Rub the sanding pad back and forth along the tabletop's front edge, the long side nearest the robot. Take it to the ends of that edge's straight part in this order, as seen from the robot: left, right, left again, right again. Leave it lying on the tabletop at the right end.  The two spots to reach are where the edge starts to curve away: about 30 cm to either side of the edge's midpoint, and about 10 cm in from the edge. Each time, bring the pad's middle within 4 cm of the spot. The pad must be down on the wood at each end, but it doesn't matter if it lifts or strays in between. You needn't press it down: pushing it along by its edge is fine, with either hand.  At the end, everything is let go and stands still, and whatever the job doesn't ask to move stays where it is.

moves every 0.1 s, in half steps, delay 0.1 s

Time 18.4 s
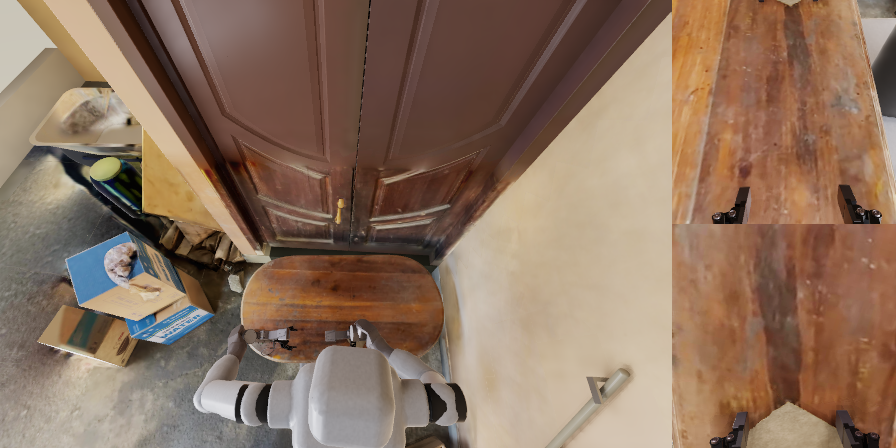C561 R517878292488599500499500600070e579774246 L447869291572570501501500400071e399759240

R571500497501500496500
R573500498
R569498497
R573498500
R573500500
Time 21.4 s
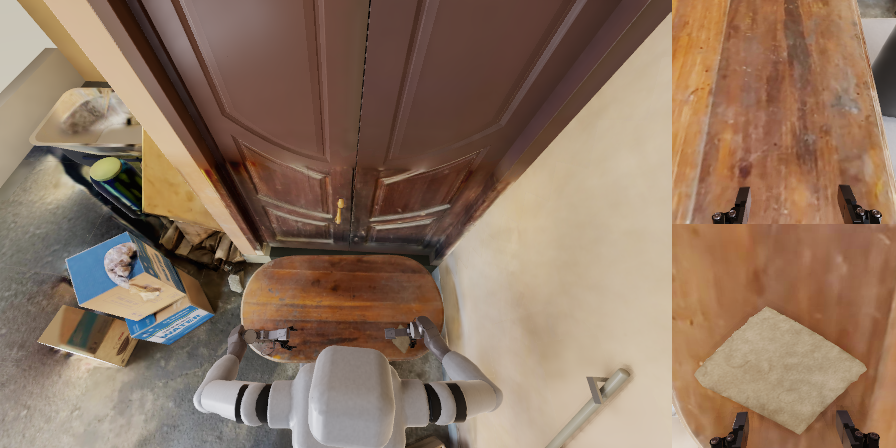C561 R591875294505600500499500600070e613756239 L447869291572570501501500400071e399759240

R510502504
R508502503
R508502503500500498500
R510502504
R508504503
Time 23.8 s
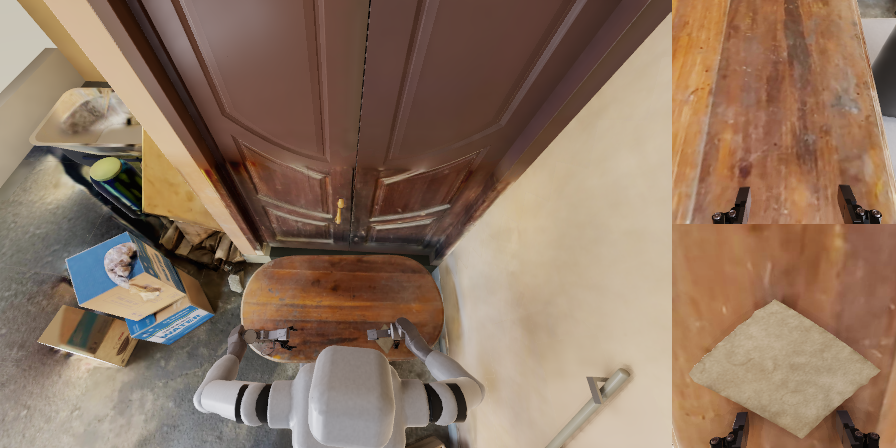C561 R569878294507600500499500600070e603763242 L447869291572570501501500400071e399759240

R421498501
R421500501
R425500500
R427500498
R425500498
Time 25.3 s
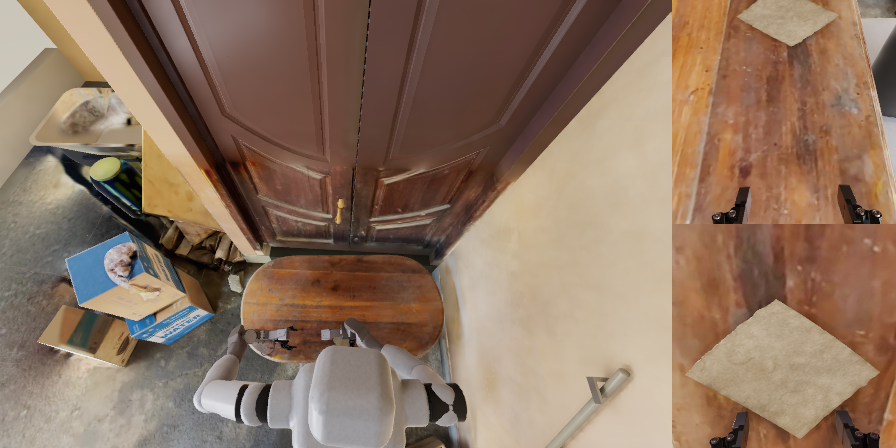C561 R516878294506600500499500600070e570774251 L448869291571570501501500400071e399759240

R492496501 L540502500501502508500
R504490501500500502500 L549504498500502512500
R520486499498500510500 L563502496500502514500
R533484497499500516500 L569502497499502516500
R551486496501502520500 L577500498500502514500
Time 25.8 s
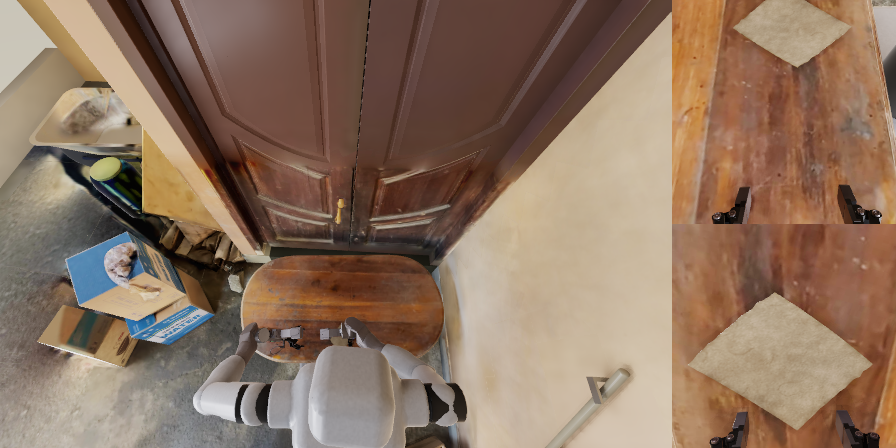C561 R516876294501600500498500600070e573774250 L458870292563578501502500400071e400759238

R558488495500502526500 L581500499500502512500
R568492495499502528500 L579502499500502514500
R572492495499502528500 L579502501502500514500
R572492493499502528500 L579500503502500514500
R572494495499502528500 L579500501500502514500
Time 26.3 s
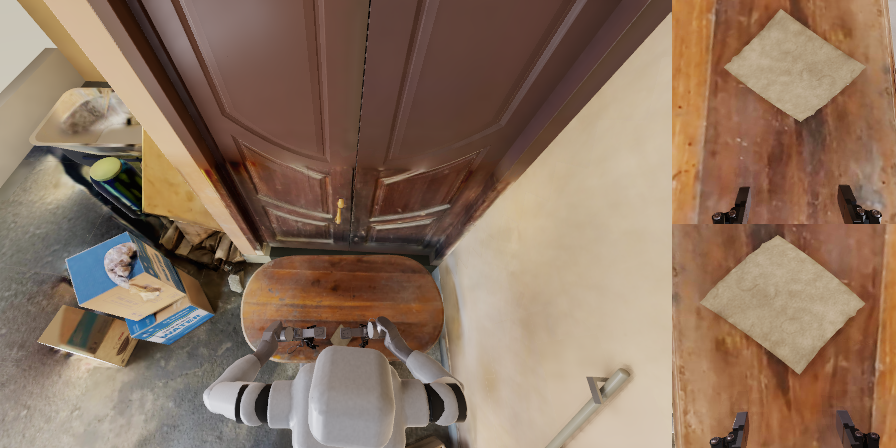C561 R529872294474597500499500600070e592770241 L476872293550587501502500400071e406764239

R574496496499500528500 L579498503500502514500
R576498496499502528500 L579500501500502514500
R576500496498502526500 L579502501500502514500
R572500495498502524500 L579502501501502516500
R561500496499502520500 L573504500501500516500
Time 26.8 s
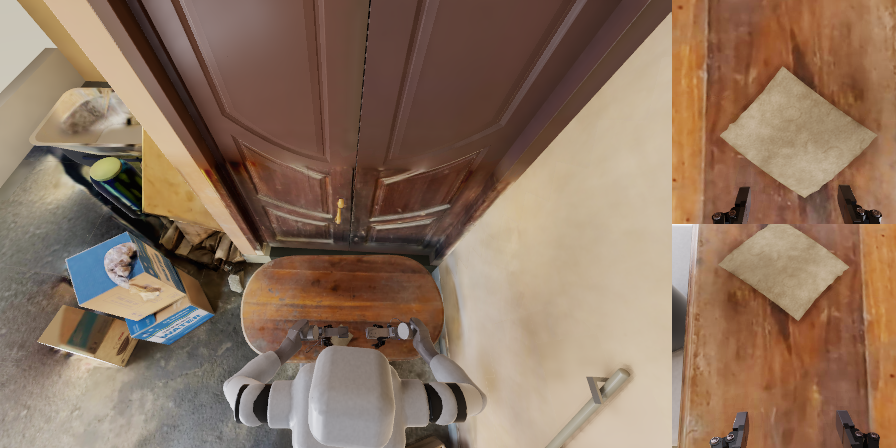C561 R544870293448585500498499600070e605763236 L494873294536593501501500400071e418770243

R554502494497502518500 L571506499500502514500
R541502495498500514500 L557506499498502512500
R538500500498500510500 L548506502500500510500
R528498501498502510500 L536506500500500510500
R526500502501502508500 L533504499499502508500
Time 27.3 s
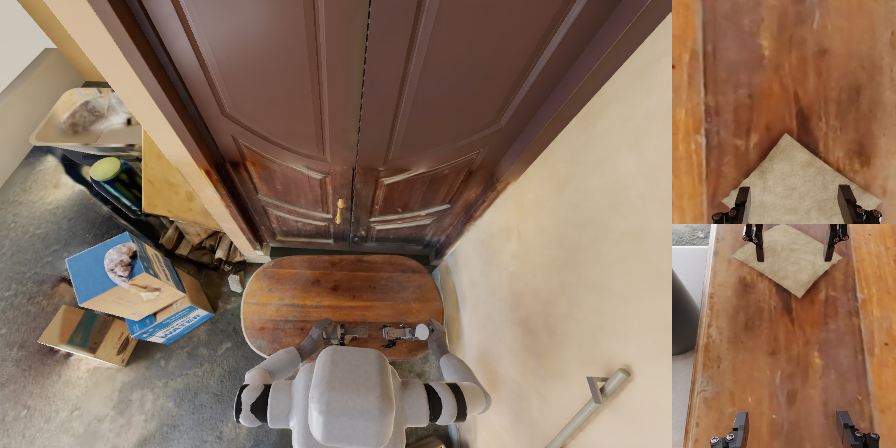C561 R553869292435576499499500600070e607761238 L509874294525597501501500400071e433774249

R520502499499500506500 L526504500499502506500
R516500501499500506500 L520506501501500506500
R512498502 L514506498
R512500500499500504500 L514504500501500504500
R510500500 L510502502
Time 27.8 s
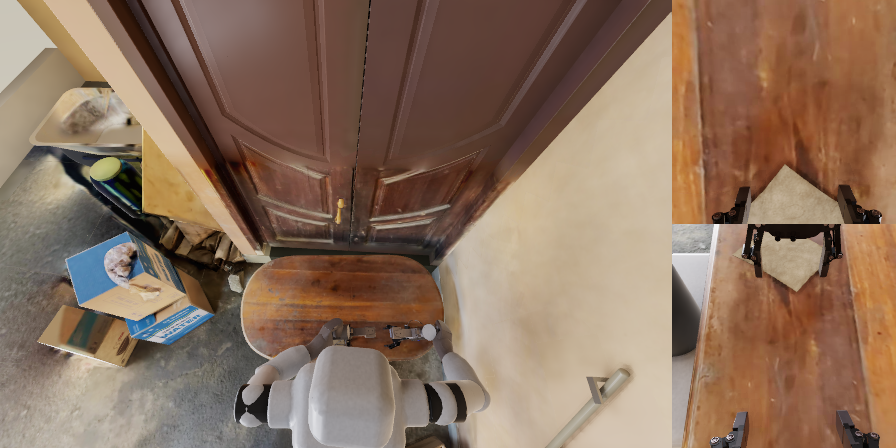C561 R557869292431572499499500600070e606762239 L514875294521598500501500400071e440775251

R510500502499502504500 L510502502
R506498499 L506504501499500504500
R511500498499500504500 L506504499
R506500499 L510502500
R504502503 L508502499502502502500
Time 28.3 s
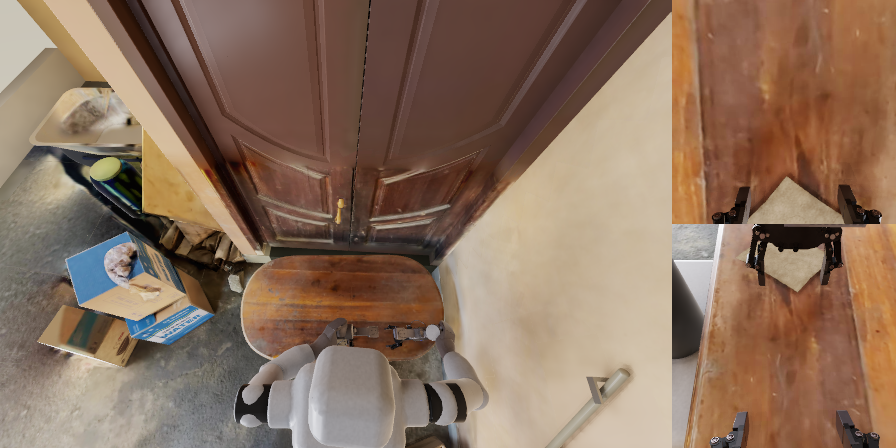C561 R559869292428569499499500600070e606762241 L517876294519598500501500400071e444775253

L504502501
hold
hold
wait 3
L498506502
L495512503
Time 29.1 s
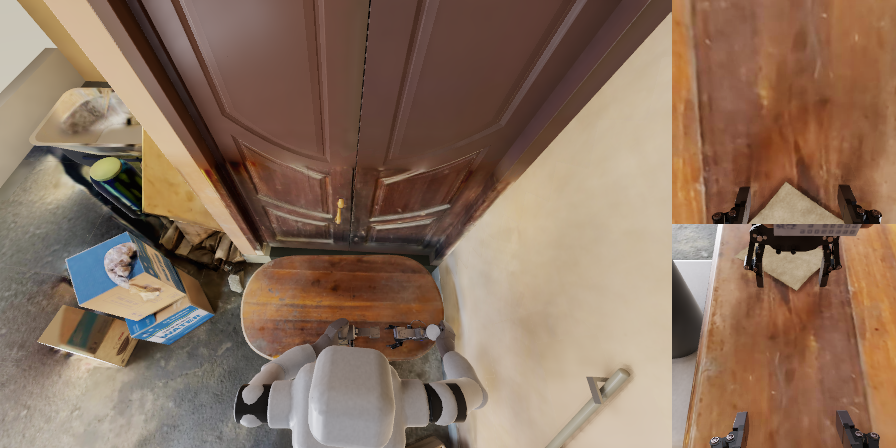C561 R560869292428569499499500600070e606762241 L518876294518598500501500400071e445775253

L488510500
L480502497
L466500495
L456500495498498502500
L442502497497498504500
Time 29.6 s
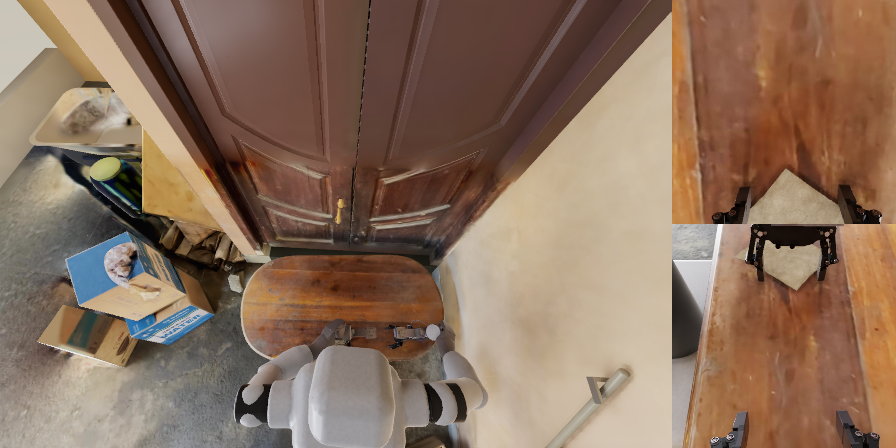C561 R560869292428569499499500600070e606762241 L513878294517598501500501400071e441775252

L431502499499498506500
L425502498
L425500498499500506500
L425500498
L429500499499500506500
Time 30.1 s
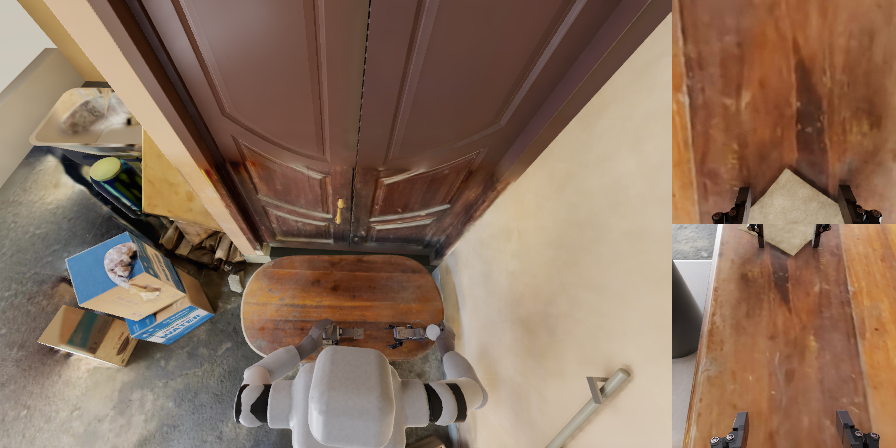C561 R560869292428569499499500600070e606762241 L496878294513599500501500400071e430773250

L427500498
L429500499501500504500
L427500498
L429500499499500504500
L427500500
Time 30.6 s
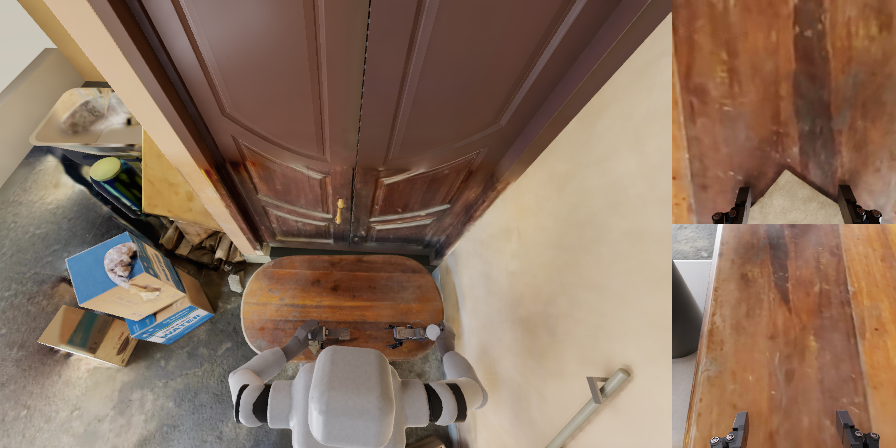C561 R560869292428569499499500600070e606762241 L479878293509600500500500400071e418770248

L429500499
L427500498
L427498500
L427498500
L427500500
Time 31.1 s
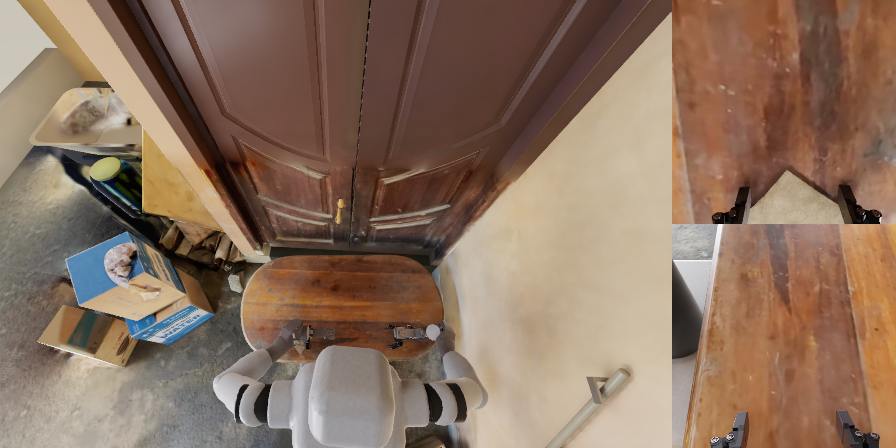C561 R560869292428569499499500600070e606762241 L461878293509600500500500400071e408765245

L427500500
L427498500
L437498500
L445500499
L462500500
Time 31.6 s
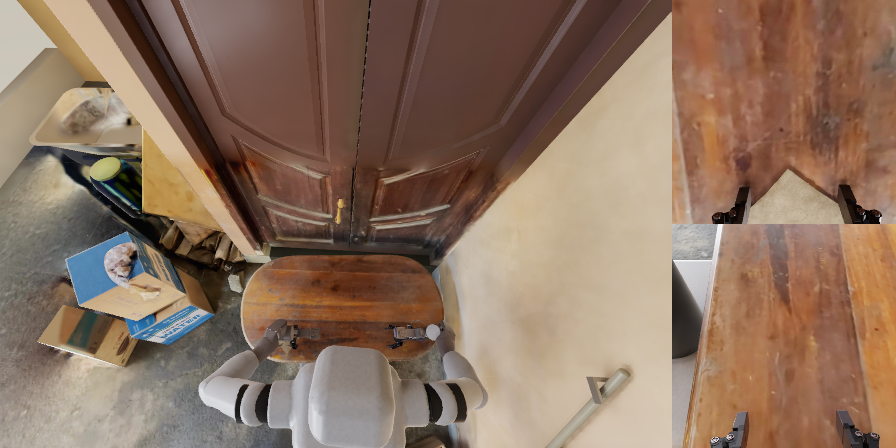C561 R560869292428569499499500600070e606762241 L445878293509600500500500400071e401760243

L468500499
L480494499
L484486497
L478482496500498502500
L466482495499498506500
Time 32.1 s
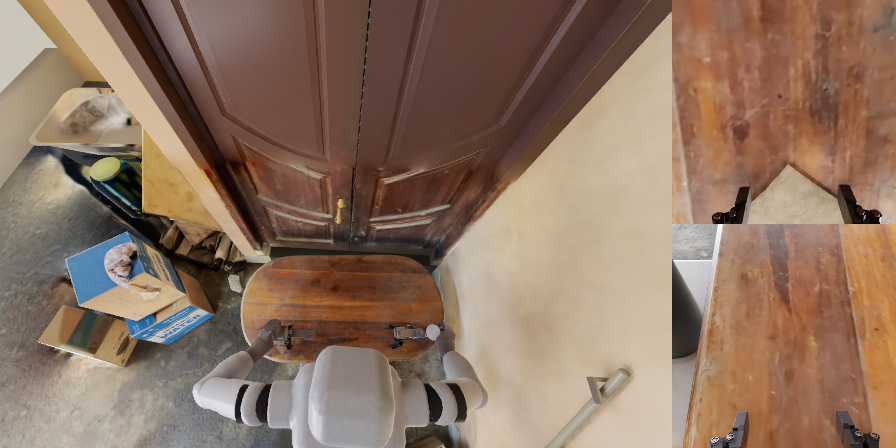C561 R560869292428569499499500600070e606762241 L440876293508600500500500400071e397757242

L451488492500500510500
L442492493500500510500
L445498491500500510500
L452500494500500510500
L462502494499500508500
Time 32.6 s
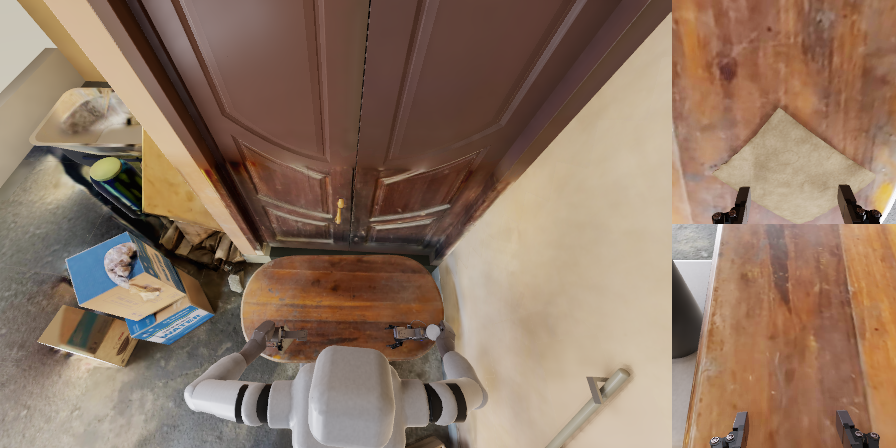C561 R560869292428569499499500600070e606762241 L428874292500600501501501400071e393753240

L465502492
L471502493499500504500
L474504496499500504500
L480504497499500504500
L482502497
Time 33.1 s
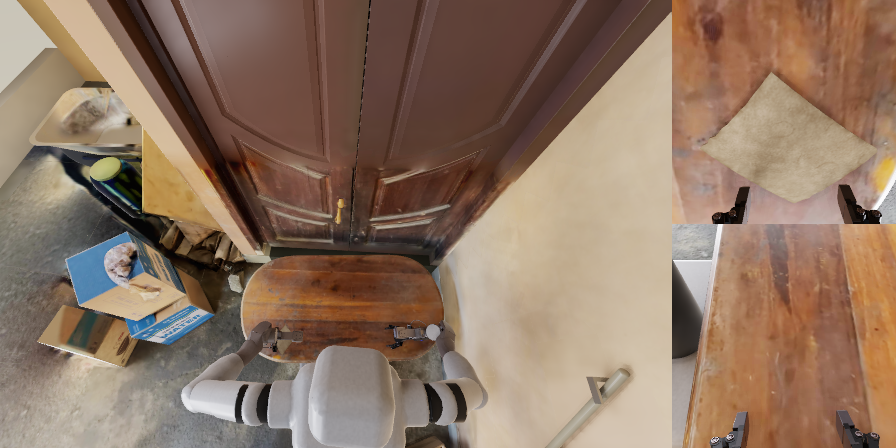C561 R560869292428569499499500600070e606762241 L421875291496600500500500400071e392752240

L486502498499500504500
L486502498
L488502496
L490502496
L488502496500498502500
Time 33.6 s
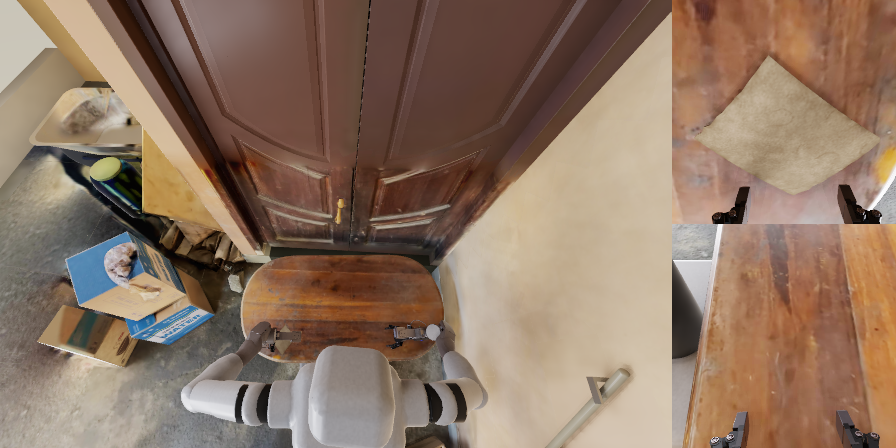C561 R560869292428569499499500600070e606762241 L419876290494600500500500400071e392752240

L488502496
L492502499
L494500499
hold
hold
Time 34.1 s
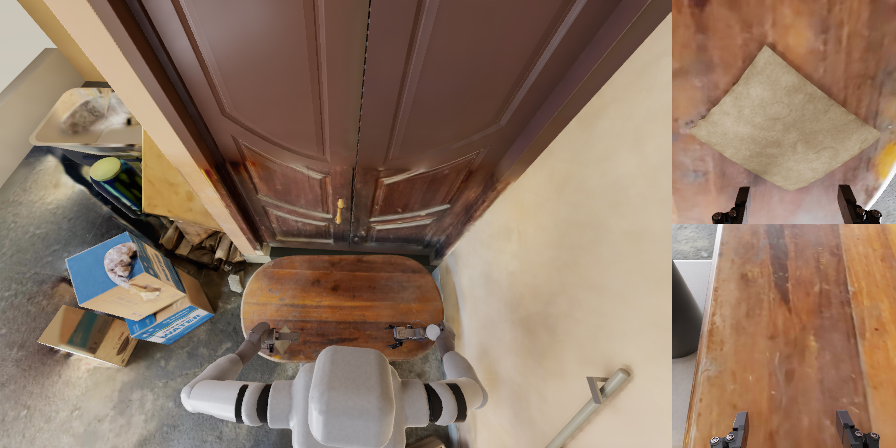C561 R560869292428569499499500600070e606762241 L417876290493600500501500400071e392752240

hold
L498506502
L499512504
L512510504
L522504504
L536500500
L549500500
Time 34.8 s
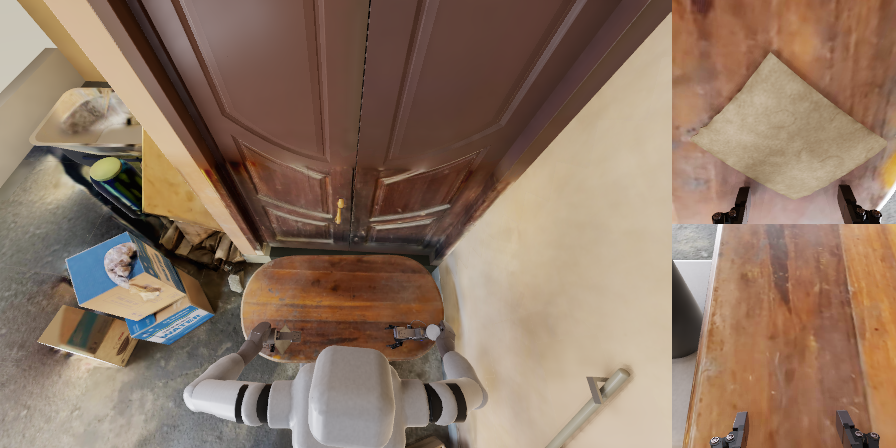C561 R560869292428569499499500600070e606762241 L419878290493600500502500400071e394754240

L567500501
L575500500
L579500499
L577500498
L577500498
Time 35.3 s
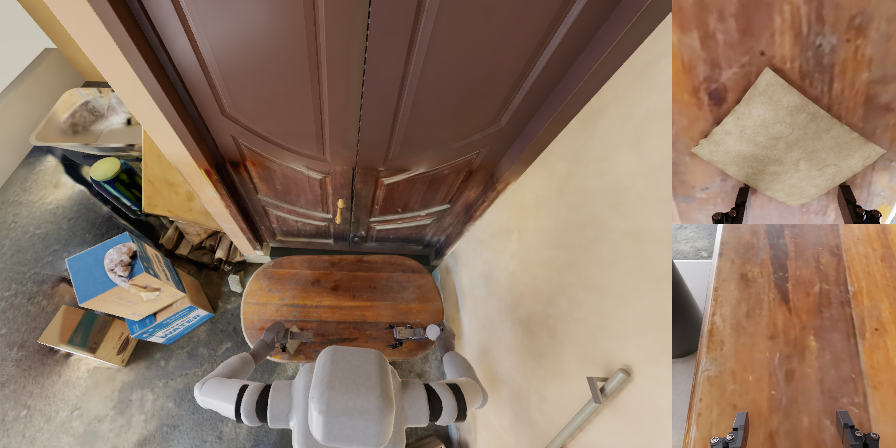C561 R560869292428569499499500600070e606762241 L434878291493600500502500400071e399758242

L579500499
L579498499
L579498501
L577500500
L575500500
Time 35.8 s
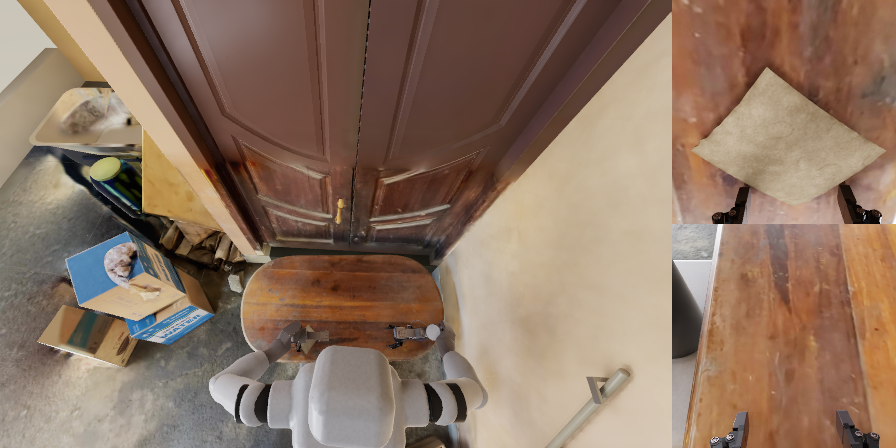C561 R560869292428569499499500600070e606762241 L452878291493600500502500400071e408765245

L573500498
L575500498
L575500498
L573500498
L575500498
